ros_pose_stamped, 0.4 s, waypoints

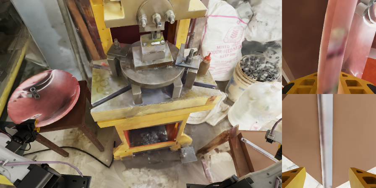R 216 -635 552, 2 4 -100, 81 -59 -1, 49. L 270 542 613, 85 6 -53, 52 4 85, 15. Camera -34 -43 1351, 56 8 -82, 7 -100 -4
right_pose: {position: {x: 0.2162, y: -0.6350, z: 0.5520}, orientation: {x: -0.891, y: -0.453, z: -0.016, w: 0.014}}
right_gripper: {position: 0.0491}
left_pose: {position: {x: 0.2701, y: 0.5419, z: 0.6133}, orientation: {x: 0.597, y: 0.638, z: 0.355, w: 0.333}}
left_gripper: {position: 0.0146}

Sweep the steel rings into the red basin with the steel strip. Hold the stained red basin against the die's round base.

right_pose: {position: {x: 0.2140, y: -0.6400, z: 0.5640}, orientation: {x: -0.892, y: -0.453, z: 0.000, w: 0.009}}
right_gripper: {position: 0.0501}
left_pose: {position: {x: 0.2676, y: 0.5129, z: 0.6001}, orientation: {x: 0.594, y: 0.615, z: 0.334, w: 0.396}}
left_gripper: {position: 0.0535}
